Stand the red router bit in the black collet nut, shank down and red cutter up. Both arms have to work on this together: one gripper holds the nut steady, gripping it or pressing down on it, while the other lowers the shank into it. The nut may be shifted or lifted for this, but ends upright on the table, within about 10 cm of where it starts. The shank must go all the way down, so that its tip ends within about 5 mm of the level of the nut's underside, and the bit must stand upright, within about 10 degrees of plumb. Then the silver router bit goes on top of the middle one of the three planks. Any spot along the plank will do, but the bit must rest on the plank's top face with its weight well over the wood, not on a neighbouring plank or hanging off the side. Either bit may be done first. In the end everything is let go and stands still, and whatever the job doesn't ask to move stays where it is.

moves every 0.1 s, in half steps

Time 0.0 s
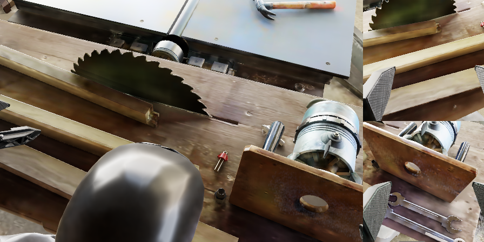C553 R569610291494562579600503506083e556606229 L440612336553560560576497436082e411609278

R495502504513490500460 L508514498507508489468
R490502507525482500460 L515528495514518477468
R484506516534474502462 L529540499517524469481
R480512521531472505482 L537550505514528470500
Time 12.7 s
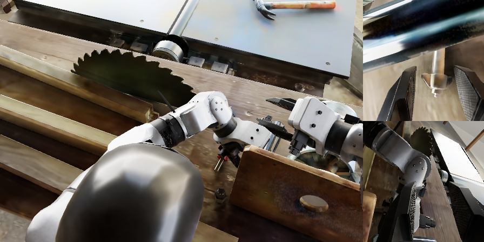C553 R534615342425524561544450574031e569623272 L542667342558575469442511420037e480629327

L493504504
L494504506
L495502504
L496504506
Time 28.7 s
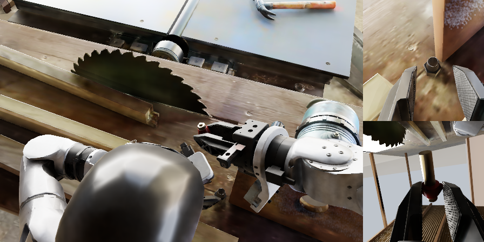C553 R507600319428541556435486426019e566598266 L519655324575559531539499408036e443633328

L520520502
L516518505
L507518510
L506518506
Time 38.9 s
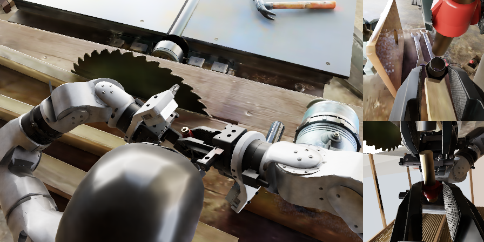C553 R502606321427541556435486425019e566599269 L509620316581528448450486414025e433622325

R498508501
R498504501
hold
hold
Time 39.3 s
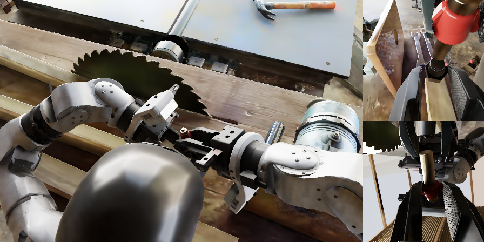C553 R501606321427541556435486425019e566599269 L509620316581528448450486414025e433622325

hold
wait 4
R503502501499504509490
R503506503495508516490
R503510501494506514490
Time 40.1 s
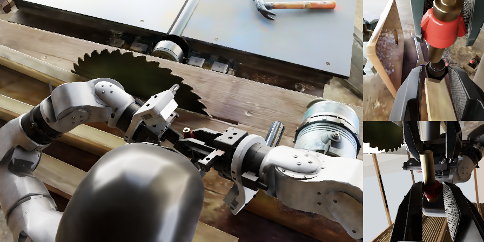C553 R502607322428538558433482428019e566600268 L509620316581528448450486414025e433622325

R498508494496500508490
R499506496
R499502498
R499500498
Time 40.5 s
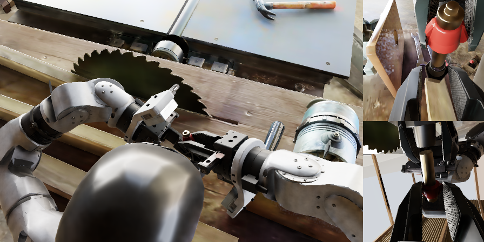C553 R502608322427537557433480428019e566600267 L509620316581528448450486414025e433622325

hold
R499502498
R499504498
R501506497
R501506497
R503506497
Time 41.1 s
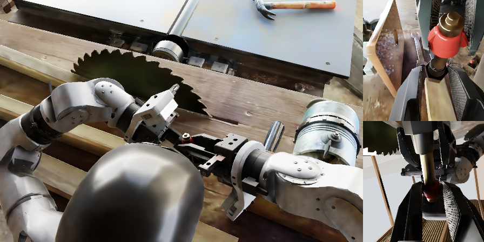C553 R502609321426537556434479428019e567601266 L509620316581528448450486414025e433622325

R502504499
R504506499
R503508497
R505512496
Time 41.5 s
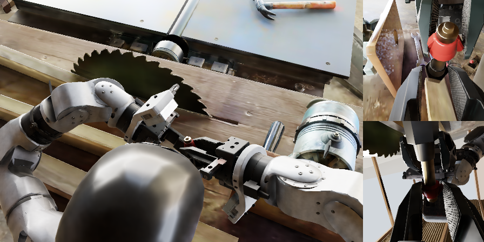C553 R502611320426537557434478428019e567601264 L509620316581528448450486414025e433622325

R503512495
R503512497
R503510495
R503510497
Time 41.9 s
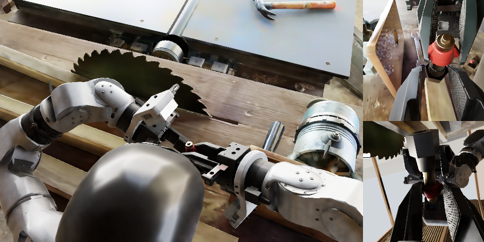C553 R503613320426537557434478428019e567602262 L509620316581528448450486414025e433622325

R503510497
R503510497
R502508499
R502506499
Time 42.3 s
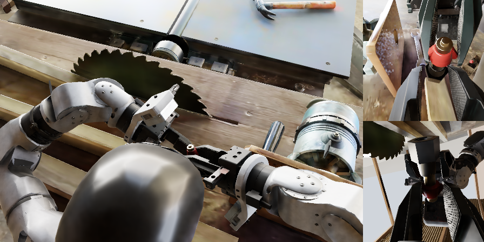C553 R503614319426536557434479428019e567602261 L508620316581529448450486414025e433622325

R500504500
R500504500
R500504500
R500504500
R500504500
R500504500
R502504499
R502504499
hold
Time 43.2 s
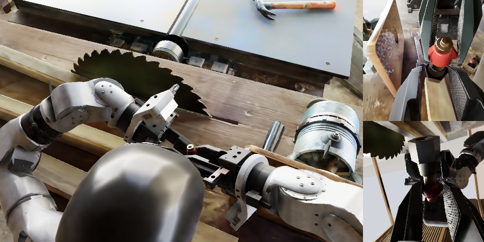C553 R503614319426536557434479428019e567602261 L508620316581529448450486414025e433622325

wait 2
R499502498498500501514
R500502500498500501510
R499502498498500501508
R497502497
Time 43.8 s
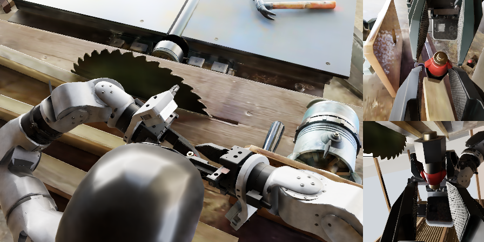C553 R504614320427536558433479429028e567602261 L508620315580528447449485415025e433622325

R497500497
R497500497
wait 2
R508486491
R517472486
R528448495503498501500
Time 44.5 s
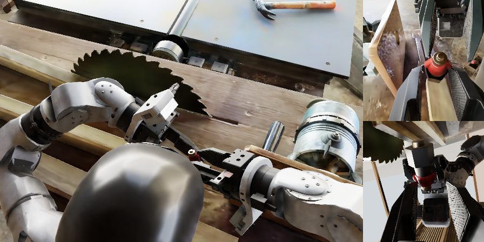C553 R505613317426539555435478427028e567601260 L509619316581528449451487414025e433622325

R538424519510502505500 L497504497
R543428530508504504500 L511532496503500510490
R549440535504506501500 L524558496510498518490
R547454535502508499500 L528572497513498521490
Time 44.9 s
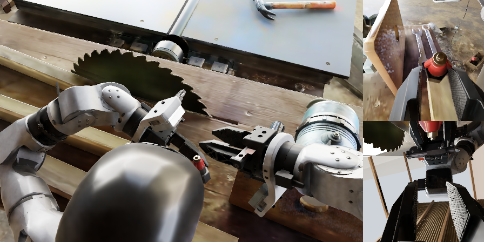C553 R510604320425538554436478426028e567600263 L511623315580531449451487414025e434623326

R533468525504508501500 L530576497517498520490
R519480515504508501500 L531580498517496520490
R509484510507506502500 L528576497517496520490
R507484508507504502500 L527578498519496519490
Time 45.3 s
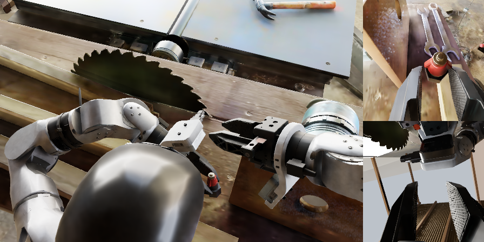C553 R513602322426539554435477428028e566600265 L517637315577545454454489412025e440626328

R504484507507504502500 L527580498523496518490
R505484509507504502500 L525576498520496517490
R504486507506504500500 L523576499522496516490e533530506
R501490504 L520570498521498514490e533530504
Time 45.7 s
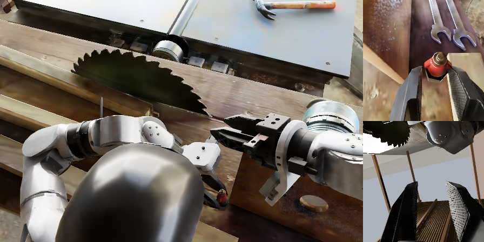C553 R514601323426538556434478428028e566600265 L522649313573556460455495411025e445630330

R501496502 L516566499519498515490
L511554503516496512490
L508544499511498507490
L506536498508500504490
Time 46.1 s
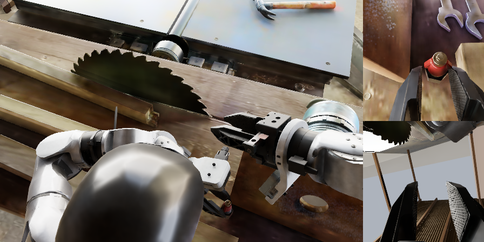C553 R514600323427537557434479428028e566600265 L524657313570563466457499410025e449633330

L503524497
L506518498
L504518499
L503518497
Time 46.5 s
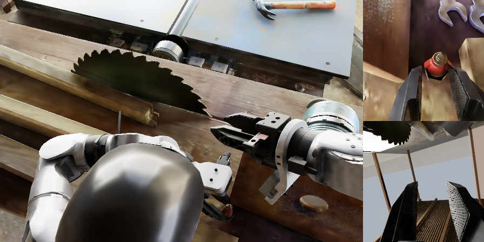C553 R514600323427537557434479428028e566600265 L525661313569564466457499410025e449635329

L501518497
L501516497
L501516497
L501516496
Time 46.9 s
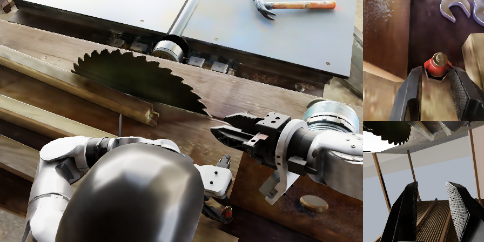C553 R514600323427537557434479428028e566600265 L525663313569564467457500410025e449636329

L499512496
L499508498
L497506499
L497506499
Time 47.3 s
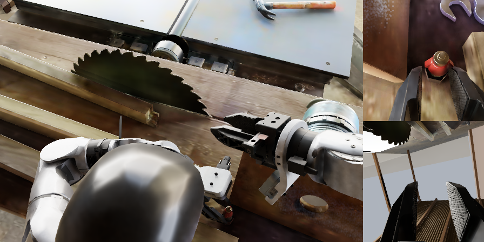C553 R514600323427537557434479428028e566600265 L525664313570564466457500410025e449636329

L497506497
L497506497
L497504497
L497504499
